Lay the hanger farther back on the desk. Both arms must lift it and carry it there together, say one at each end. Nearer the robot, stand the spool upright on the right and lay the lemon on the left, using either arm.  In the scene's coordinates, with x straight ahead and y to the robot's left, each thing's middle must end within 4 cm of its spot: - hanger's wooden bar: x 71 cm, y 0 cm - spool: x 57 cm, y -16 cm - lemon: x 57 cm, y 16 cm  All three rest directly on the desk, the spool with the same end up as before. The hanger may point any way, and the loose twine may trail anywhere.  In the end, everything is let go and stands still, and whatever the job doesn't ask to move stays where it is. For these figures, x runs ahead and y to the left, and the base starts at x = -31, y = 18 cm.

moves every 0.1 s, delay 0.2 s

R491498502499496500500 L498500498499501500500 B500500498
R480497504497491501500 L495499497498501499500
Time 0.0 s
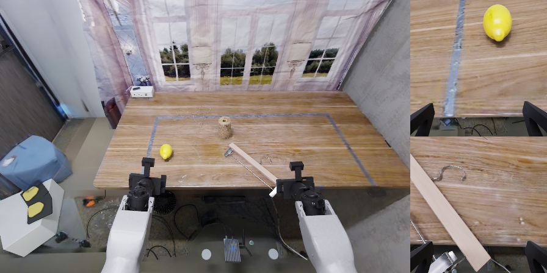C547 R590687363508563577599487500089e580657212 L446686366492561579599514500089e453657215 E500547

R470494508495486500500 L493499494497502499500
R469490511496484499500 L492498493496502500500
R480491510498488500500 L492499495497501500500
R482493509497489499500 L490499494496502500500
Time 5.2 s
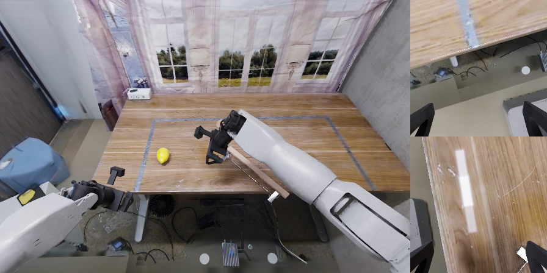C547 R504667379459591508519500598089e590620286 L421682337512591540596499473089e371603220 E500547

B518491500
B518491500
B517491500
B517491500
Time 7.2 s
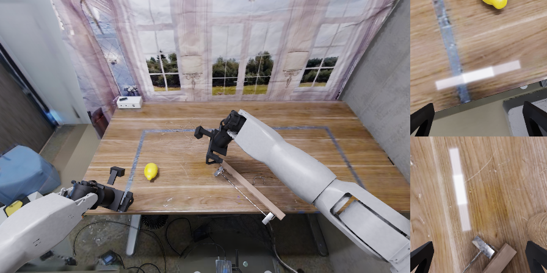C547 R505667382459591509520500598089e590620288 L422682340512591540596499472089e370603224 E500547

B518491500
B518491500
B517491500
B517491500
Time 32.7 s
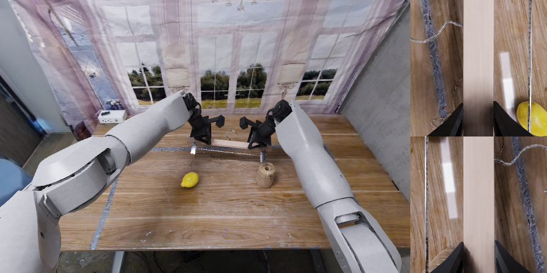C547 R543663390458591506515500599028e580626279 L503663395542590494487500401029e432595302 E500547

R501507522500495500490 L500513510500496500490
R497519522501495500490 L497523512500496501490
R498528524500495499490 L497530514500495501490
R498517514499497499490 L498519508499497500490
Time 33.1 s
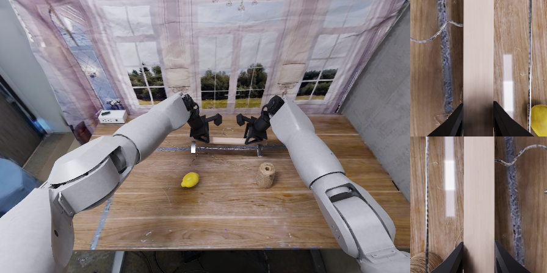C547 R542667400457590503505500600028e576616290 L501668401543590499496500400029e439595303 E500547

R499519507 L500521503
R498523505 L500526501
R498525504 L500527500500500500490
R499521502500499499490 L502522499
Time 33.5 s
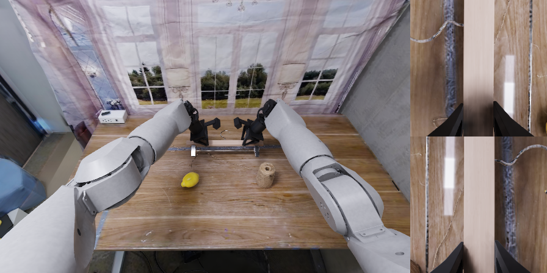C547 R541677405457590501501500600028e569607298 L500678405543590500500500400029e451597304 E500547

R499514502 L502516500
R499510502 L502513499
R499507503 L502509500
R498508503e492492509 L502508501
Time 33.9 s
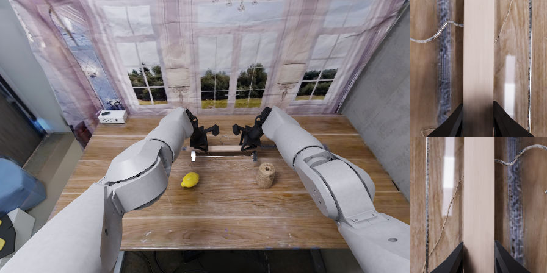C547 R541686405458591500500500600028e564600302 L500687404543590500501500400028e464597304 E500547

R497509502 L500510500
R496511501e499505502 L498511499e507508500
R495510501e500505503 L497511498e507508500
R503507502 L500511497
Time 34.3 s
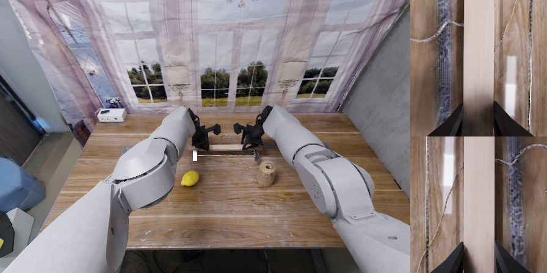C547 R543685408458591500500500600028e565598306 L502687407543590501502500400029e470596306 E500547

R501506502e498498505 L501509498
R498503501e498498503 L500505499
R500499502
R497500504e498494504 L498502499
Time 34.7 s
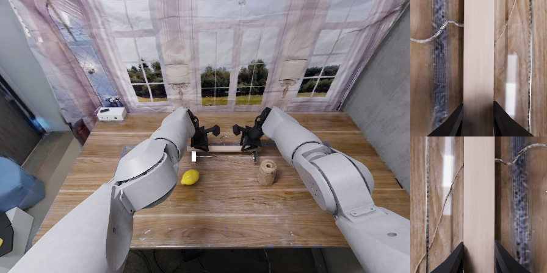C547 R546686405459591499499500600028e569597305 L505688404543590501503500400029e475596303 E500547

R497502501e495486507 L499502499
R500497502 L499500500
R497499503e498491504 L497501499e504497500
R497503500e496485507 L497502497e509495500
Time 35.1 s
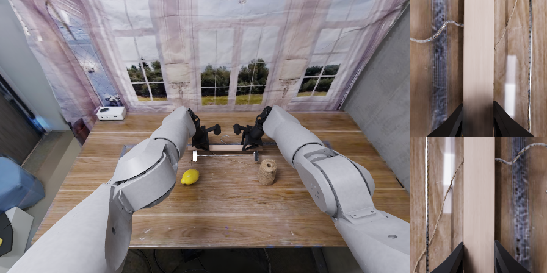C547 R547685406459591499499500600028e569598304 L507686405543590501503500400028e475596303 E500547

Re499488505
R500496501e503492503 L503497501
R502497502e503491504
R501499501e501489505
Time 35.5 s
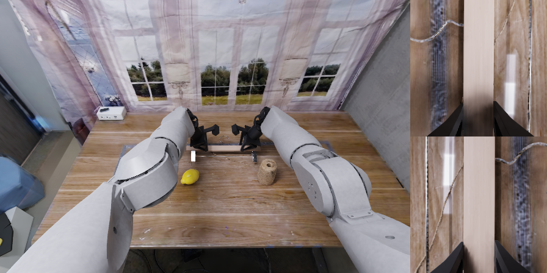C547 R545686405459591499499501600028e568598304 L505687404542591501503500400028e476596303 E500547

Re500489505
Re500489505 Le499500499
Re499489505 L502499500e500499500
R499501499e500491504 L497501500
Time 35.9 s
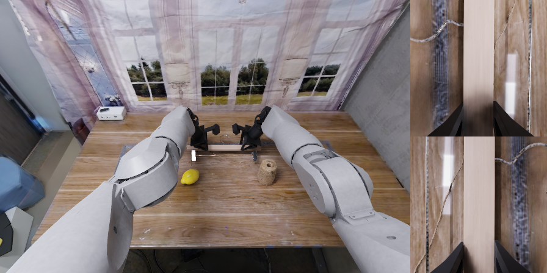C547 R546685406458591500499500600028e568598304 L505686405543590501503500400028e476595304 E500547

R498503498e502493503 L497502499
R499502499e502490504
Re500487506 L503500500e497500499
Re500486506 L502500500e502498500
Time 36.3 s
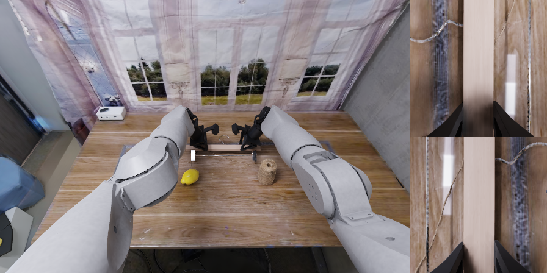C547 R545685405458591499499500600028e568599303 L505686405542591501502500400028e476595304 E500547

R497501499e500488505 L496502500
R497501500e503490504 L498500500
Re503488505
R502498501e502488505
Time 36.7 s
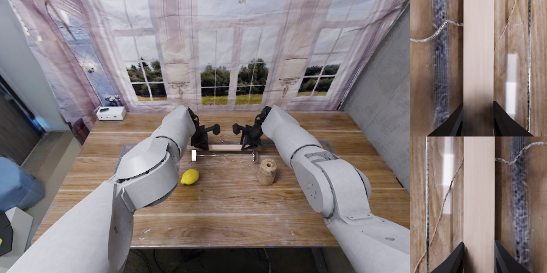C547 R545685405459591499499500600028e568598304 L505686405542591501502500400028e476595304 E500547

Re503492504 L502499501
Re502490505
R501503499e501487506 L501502499e503499499
R501503499e500487506 L500502499e498501499
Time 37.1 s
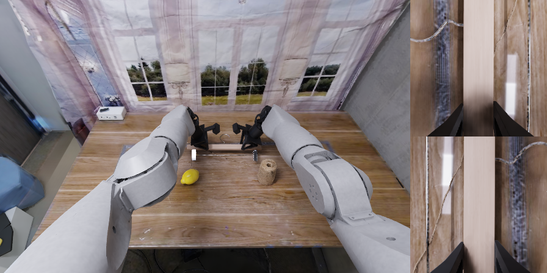C547 R546685406458591500499500600028e568599304 L505686405543590501502500400028e475595304 E500547

R498500500e502489505
R498499501e503491504
R501499501e503490505
R501499501e501489505 Le497500500
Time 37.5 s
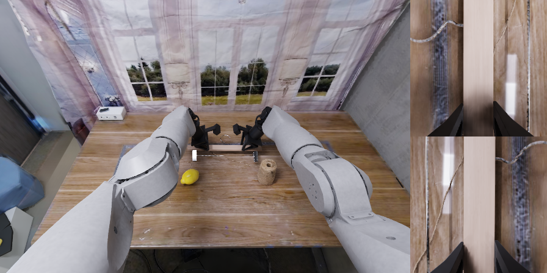C547 R546686405459591499499500600028e568598304 L506686405543590501502500400028e476595304 E500547

Re500488505 Le503498500
R499503498e501490505 L498503499
R498503498e503491504 L499502498
Re503489505 Le501499499
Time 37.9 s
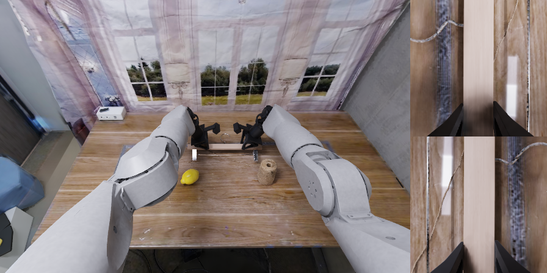C547 R546685406458591500499500600028e568598304 L506686405543590501502500400028e476595304 E500547

R503499501e501488506 Le504498500
Re502491504 L502499501
R497500500e504492503
Re503489505 Le505497500
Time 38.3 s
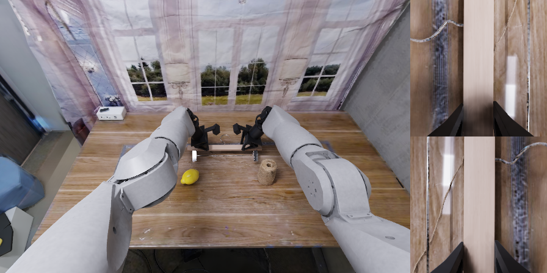C547 R546685406459591499499500600028e567598304 L506686405543590501503500400028e475596303 E500547

R502503499e502487506 L498503499e510496500
R498503498e503489505
Re506490504
R503497502e504488506 L502499501
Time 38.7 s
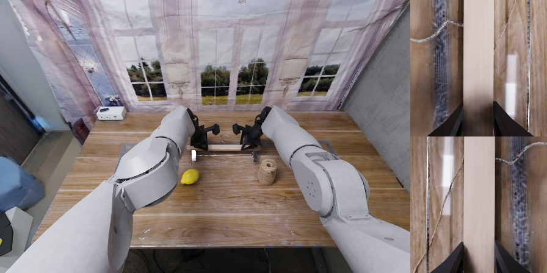C547 R545686405458591499499500600028e567598304 L505686405542591501502500400028e476595304 E500547

R502498501e501486507
R502499501e501487506
Re501488506 Le497500499
Re501488505 L502499500
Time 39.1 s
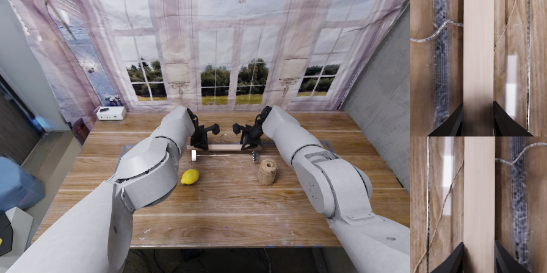C547 R546685406458591499499500600028e568598304 L505686405543590501502500400028e476595304 E500547

Re502491504 L498501499
Re502491504 L498501498
R503500500e501490505 Le501499500
R501498501e500490504 L501498500
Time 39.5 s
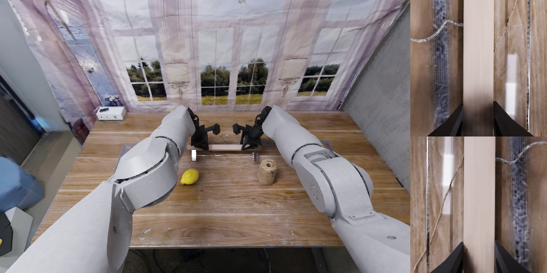C547 R546685406458591499499500600028e569598304 L505686405543590501502500400028e475595304 E500547

Re502492504 L500499501
Re502493503
R503501500e500490505 Le498500500
Re498487506 Le503499499
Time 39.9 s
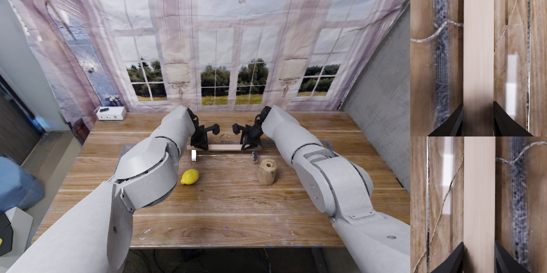C547 R546685406459591499499500600028e568598304 L505686405543590501502500400028e476595304 E500547

R497502499e500489505 L497502499
Re503492503
R500498501e503491504 L502498501
R502498501e502490504
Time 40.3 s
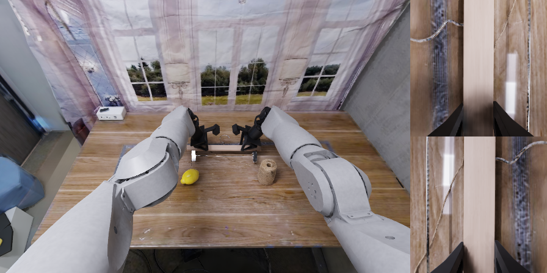C547 R545686405459591499499500600028e568598304 L505686405542591501502500400028e476595304 E500547

Re501490505
Re500489505 Le500499499
Re499489505 L502500500e502499499
R498502499e500491504 L498501500
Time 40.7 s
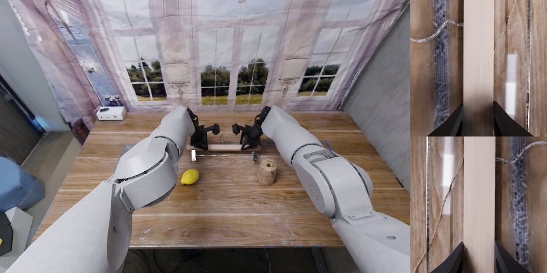C547 R546685406458591500499500600028e568598304 L505686405543590501502500400028e475595304 E500547

R498503498e503493503 L497501499
R499502499e502491504 L498501499
R502501500e501488505 L503499500e499499499
R502498501e501489505 L501499501
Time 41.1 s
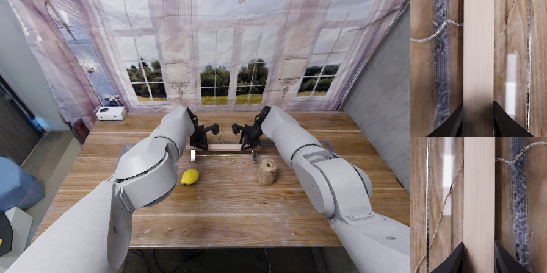C547 R545685405458591499499500600028e568598304 L504686405543590501502500400028e475595304 E500547

R499498500e501492503
R498501499e501491504
R501503499e500487506 Le504498499
R503500500e500487506 Le503498500
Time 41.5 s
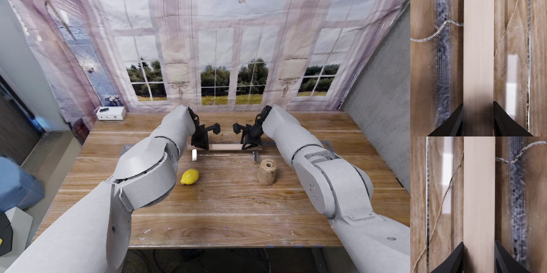C547 R546685406458591500499500600028e569599304 L505686405543590501502500400028e475595304 E500547

R500498501e502491504 L502499501
R497500500e503492503
Re503491504 L498502499e503498500
R502501499e501489505 L499501499e507497500
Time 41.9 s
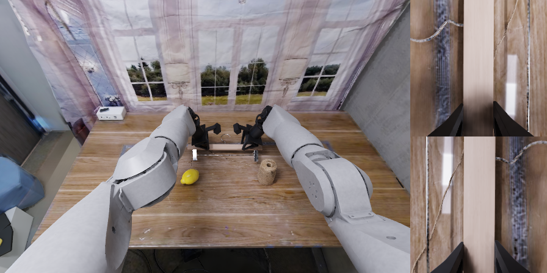C547 R547685406459591500499500600028e568598304 L506685405543590501502500400028e475596304 E500547

Re502490505
Re504491504
R504496502e504491504 L502498502
R501497501e503492504 L501499502
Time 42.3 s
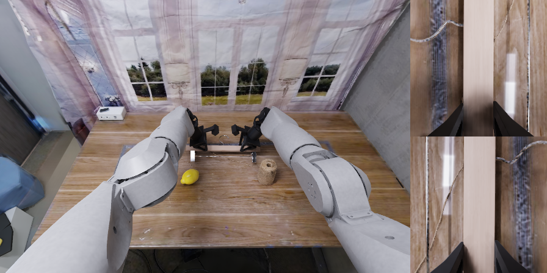C547 R545686405458591499499500600028e568598304 L504687404542591501502500400028e475595304 E500547

hold
Re498492504
R499503499e496488505 L498502499
R498502499e497490505 L499501499
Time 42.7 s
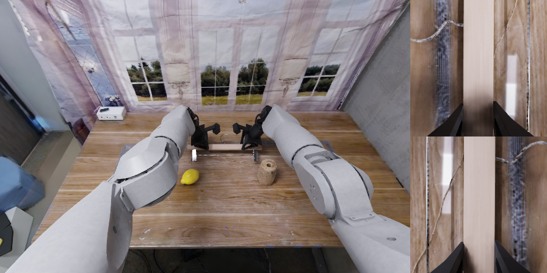C547 R546685406458591500499500600028e569599304 L506686405543590501502500400028e475595304 E500547

hold
Re501495502
Re500494502
Re500494503
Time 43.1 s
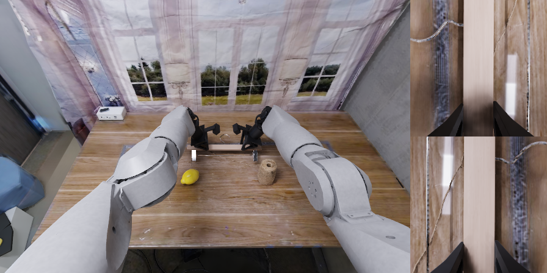C547 R546685406458591500499500600028e568597304 L505686405543590501502500400028e475596304 E500547

Re500494503
R498501499e501495502
Re502495502
hold
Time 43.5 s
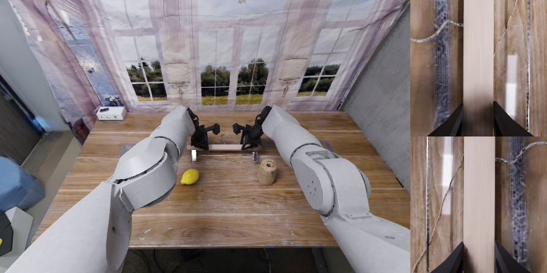C547 R546685406458591500499500600028e567597304 L505686405543590501502500400028e475596304 E500547

R502500500
hold
hold
hold
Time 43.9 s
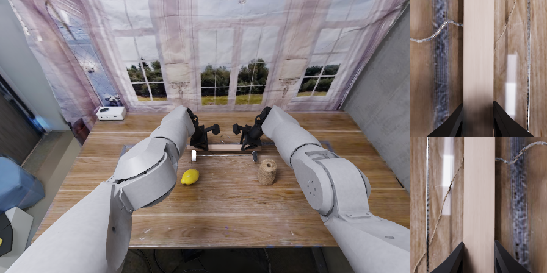C547 R546685406458591500499500600028e567597304 L505686405543590501502500400028e475596304 E500547

hold
R500504500 L500504500
R500510500 L499509500500499501490
R500514500 L500513500
R501512500e499500505 L501512499
R499511500e499512501 L501511500
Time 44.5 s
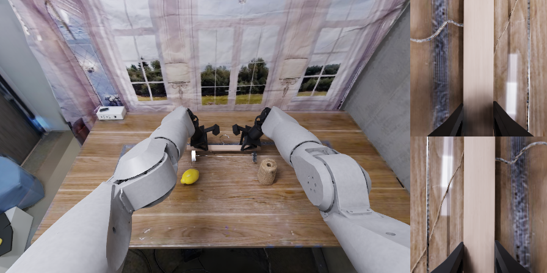C547 R546687406458591500499500600028e567595306 L505687405542591502502501400028e475596303 E500547

R499511499 L500510500
R499511499 L499509500
R500511500 L500509501
R500511500 L500509501
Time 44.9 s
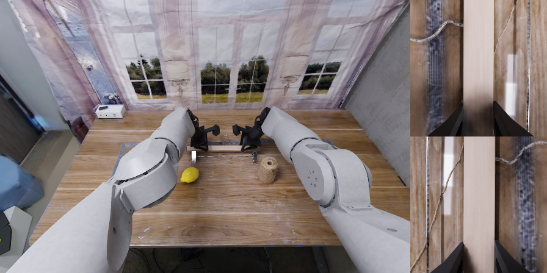C546 R547685407458591500501500600028e565590308 L506686407543590500500500400028e474594307 E500547

R500510500 L500508501
R500506500499500499526 L500505501499499501526
R500505500500500499526 L500503500500500501526
R500504498499500500518 L500502502500499500518
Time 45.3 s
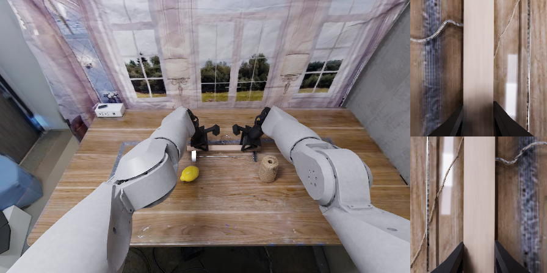C547 R543688406458591501501499600032e562594307 L502689405543591500501500400032e470598305 E500547

R500504496 L500501503
R500504496 L500501503
R500504497 L500501502
R500504497
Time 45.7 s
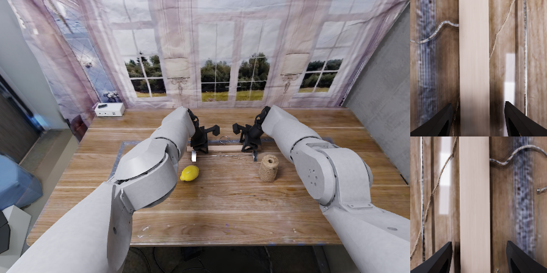C547 R543688407459591502501498600052e562593307 L502689405542591499500499400052e470598305 E500547

R499503498
R499502499
R500502499
R501502499
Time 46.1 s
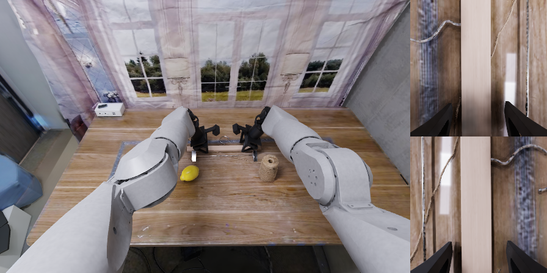C547 R543688407459591502501499600052e562593307 L502689405542591500501499400052e470598305 E500547

hold
R502498500 L499497500
R503494500 L497494500
R505488500 L494488500
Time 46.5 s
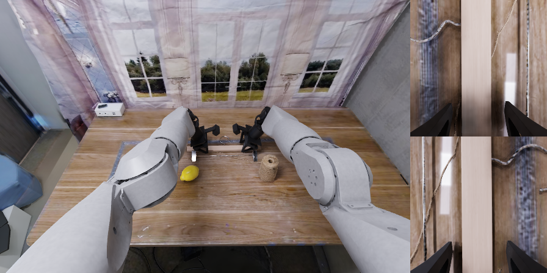C547 R543688407459591501501499600052e562593307 L502689405542591500501499400052e470597305 E500547

R507483500 L492484500
R511471500 L488472499e455489496
R515461499 L487466499e433496495
R511473499e509531477 L482471498e434501494
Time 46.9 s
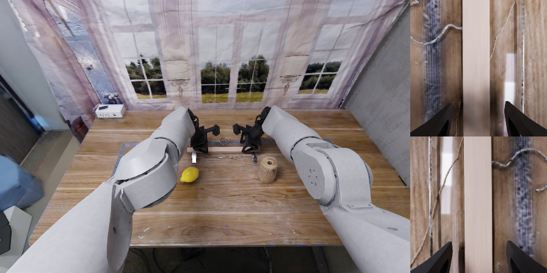C546 R548682408459591500501500600052e565591307 L506684407542591500500499400052e471594307 E500547

R510471491e510540473 L479468494e432504492
R506483491 L484476493e450503493
R506473492 L487468491e452499493
R505470493 L491466492
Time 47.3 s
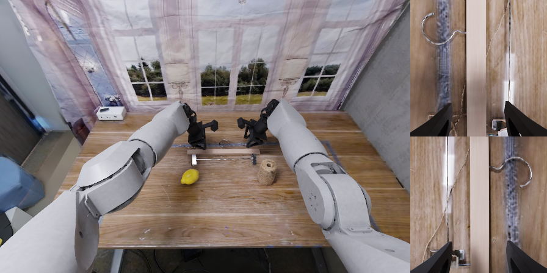C547 R550676405458591499498500600052e570606299 L502679403542591501503499400053e455599302 E500547

R504467496 L496466493
R503481500 L493482498
R502493500e507502498 L494493500
R501502499e507501499 L497499500
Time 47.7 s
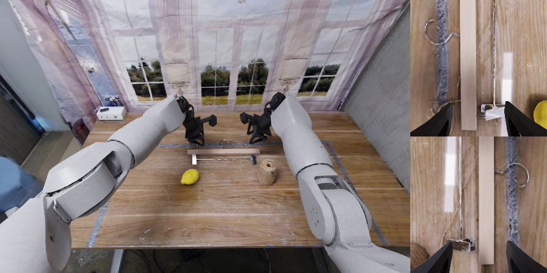C547 R552665403459591500498500600052e572612294 L500668400541591500502499400053e442598299 E500547

R504502499 L498499500
R503501500 L498498500
R502500500 L498498500
L499499500
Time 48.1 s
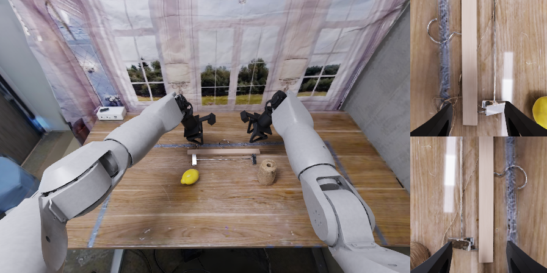C547 R552664403458591500498499600052e573613294 L499667400541591501502500400053e440598299 E500547

hold
hold
hold
hold
